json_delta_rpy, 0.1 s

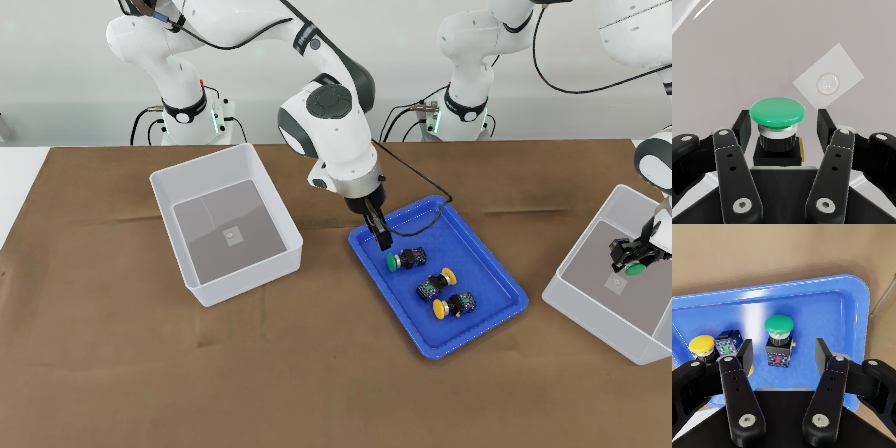R 539 94 113, 8 30 -95, -95 -27 -16, 59. L 569 655 18, 0 1 -100, 7 -100 -1, 57. Camera 1035 -26 874, -57 3 -82, 3 100 2

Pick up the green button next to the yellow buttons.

{}
